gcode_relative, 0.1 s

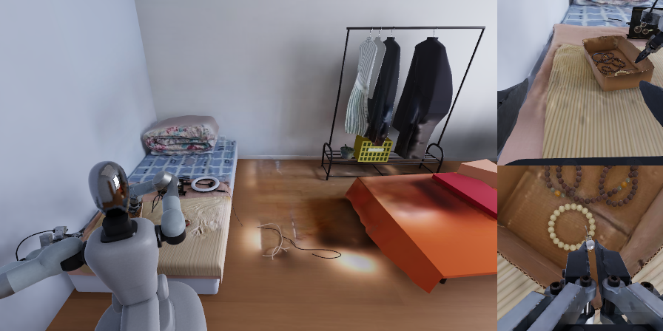R 682 78 79, 37 23 -90, 52 -85 -1, 7. L 424 342 248, 93 -23 -28, -24 -97 -2, 92. Camera -924 -256 1275, 82 -29 -49, -33 -94 0

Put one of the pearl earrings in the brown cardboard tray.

T1 G91 G1 X3.5 Y2.4 Z-4.2 A0.0 B0.0 C0.0 S0.0
T2 G91 G1 X0.0 Y0.0 Z0.0 A0.0 B0.0 C0.0 S92.2
